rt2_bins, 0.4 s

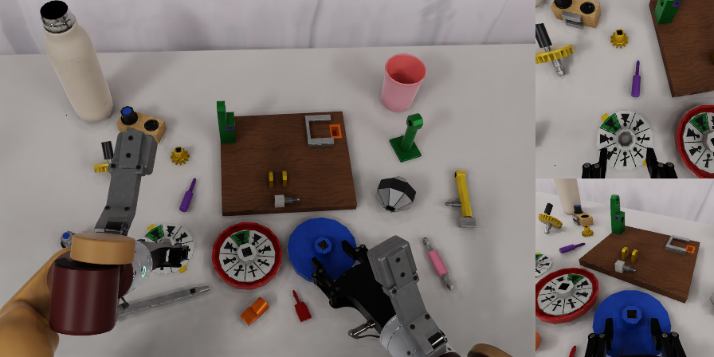R 480 -68 30, 82 43 -38, 46 -89 0, 42. L 502 171 45, 50 -9 -86, -17 -99 0, 44. Camera 172 42 774, 51 -3 -86, -6 -100 0

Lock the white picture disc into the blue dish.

0 135 132 125 128 128 128 104 128 128 128 128 128 128 96
